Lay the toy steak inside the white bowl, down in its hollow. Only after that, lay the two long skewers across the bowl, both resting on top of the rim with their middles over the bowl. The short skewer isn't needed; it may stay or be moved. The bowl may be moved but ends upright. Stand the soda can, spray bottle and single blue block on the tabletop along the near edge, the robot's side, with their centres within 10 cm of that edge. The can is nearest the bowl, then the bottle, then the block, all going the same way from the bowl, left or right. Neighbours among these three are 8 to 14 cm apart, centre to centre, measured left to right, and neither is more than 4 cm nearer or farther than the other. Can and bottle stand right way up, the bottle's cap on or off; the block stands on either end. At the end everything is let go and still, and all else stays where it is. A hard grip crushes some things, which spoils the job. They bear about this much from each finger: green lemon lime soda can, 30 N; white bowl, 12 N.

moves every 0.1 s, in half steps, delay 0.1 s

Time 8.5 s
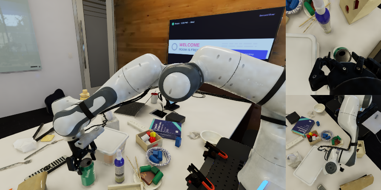C520 R440639375527596490463500407088e529524359

R485504503501500506500
R488502503
R488502503501500506480
R492504501502500504480
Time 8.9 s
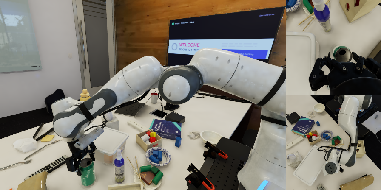C520 R439639375526596490463500407085e529526359

R493504502500498503483
R497504500500498503493
hold
hold
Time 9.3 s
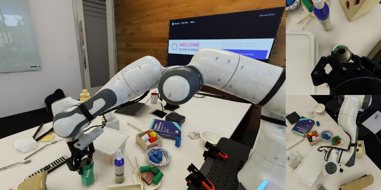C520 R438639375524597490463500407068e529526358

R503504500
R504504498
R504502498
R504502498
R506502499
R506488499
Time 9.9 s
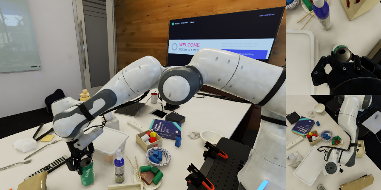C520 R437639375524597491464500407068e529526358

R506474499
R506454499
R507434498
R508436499
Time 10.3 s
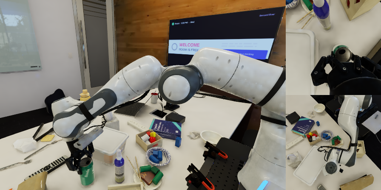C520 R437638375523597491464500407068e529524358

R508444499
R514460498
R517472498
R517478498
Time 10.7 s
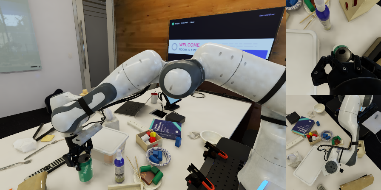C520 R436634375522597491464500407068e529521358

R514478498
R511476499
R508480499
R507486498
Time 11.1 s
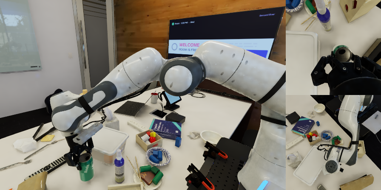C520 R437632375523597491464500407068e529519358

R506494499
hold
R500506497
R498506496
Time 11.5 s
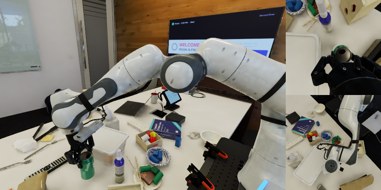C520 R439631376524597491464501407068e530517359

R495504496
R495502496
R495502496
R495502496
R494502498
R494502498
R496502499
R496502499
R494502501
R494502501
R496502502
R496504502
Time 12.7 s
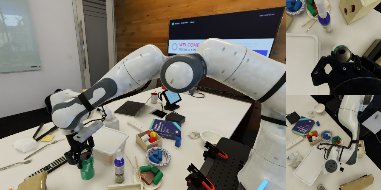C520 R438631375524597491464500407068e530517359

R497504500
R499504502
hold
hold
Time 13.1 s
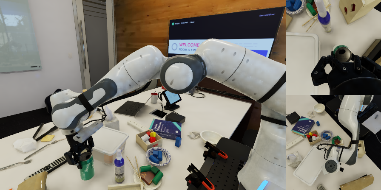C520 R438631375524597491464500407068e530518359

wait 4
R506478502
R509456507
R527420521
R544388532
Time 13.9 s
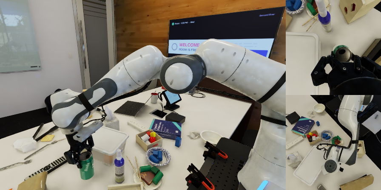C520 R437629376523597491464500407068e530515359

R571370542500504497500
R593366547500506497500
R614378548499506494500
R632392549501508496500
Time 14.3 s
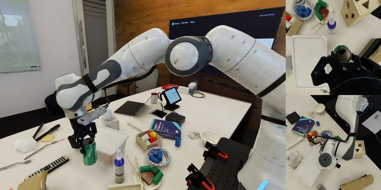C520 R443612385523597490462499408068e535501362

R637418543501508496500
R635440539501508498500
R624458533502506501500
R619474532502506501500
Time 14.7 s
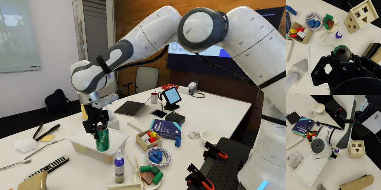C520 R458602392525596488459499409068e543486365

R617484532503508502500
R612488531503508502500
R612494531504508505500
R612498531504508505500
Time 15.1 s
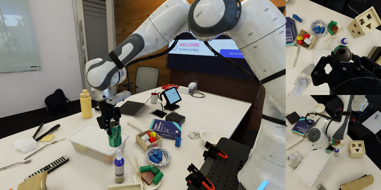C520 R471601398525596487456500410068e550478366

R611500530504508505500
R612502529504510505500
R610506527504510505500
R607506525504510505500
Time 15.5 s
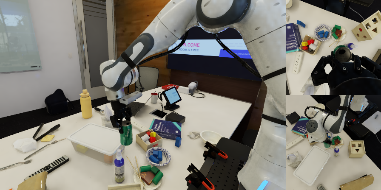C520 R485603404525596486452500412068e556472367

R606510524504508505500
R604512523504508505500
R602512521504508505500
R602512518504510505500
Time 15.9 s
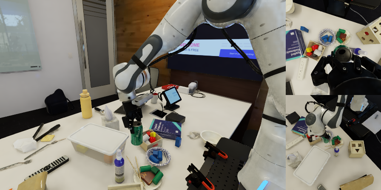C520 R499607408525596485449500414068e561469368

R602512518504510505500
R602510516505510506500
R603510514505508506500
R604508510505508506500
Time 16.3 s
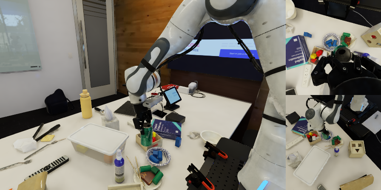C520 R512611412524596484445500416068e565466369

R604506507505508506500
R604504507505508506500
R605502505504508505500
R605500505504508505500
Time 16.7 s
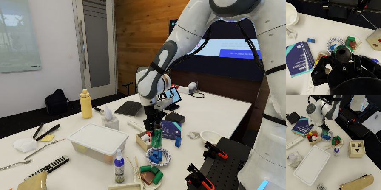C520 R526614414524596483442500418068e569464370

R604500507505508506500
R602500508505508506500
R602502508505508506500
R601502510505508506500
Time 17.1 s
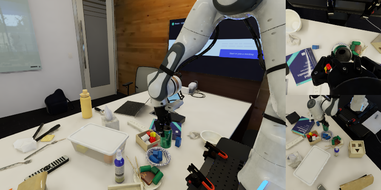C520 R540617416523596482439500421068e573462371

R601502510505506506500
R600502512506506505500
R600504512506506505500
R599504513506504505500
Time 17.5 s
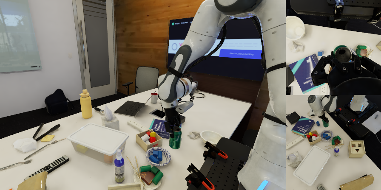C520 R554619418522596481436499423068e577461373

R599506513506504505500
R597508515506502505500
R597510515508502503500
R596512516508500503500
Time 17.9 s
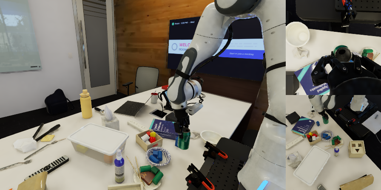C520 R568622421520596480434498425068e580461376

R596518516506498502500
R595524518506498502500
R594532520506498502500
R586540519506498502500
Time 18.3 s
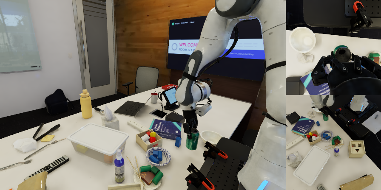C520 R581625423519596480433498426068e583462379

R575544515506498499500
R560542511506496499500
R541540509506496499500
R527538511506496499500
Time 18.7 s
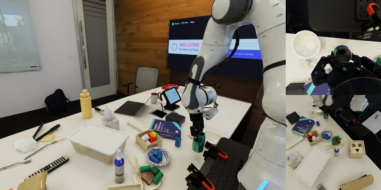C520 R590631424519596480433498426068e584466385

R519532512506498499500
R513528513506498502500
R509524512506498502500
R504522511506498502500
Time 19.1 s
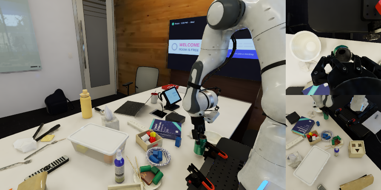C520 R592635424520596480434499425068e583469388

R503522510
R501522508
R501520508
R501514508
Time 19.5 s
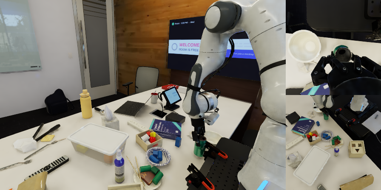C520 R592638424520596481434499425068e582471390

R503508510
R500502510
R500500510
R501500508
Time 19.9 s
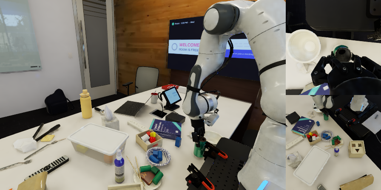C520 R592639425521596481434499425069e582472391

R502502507
R502502504
hold
hold
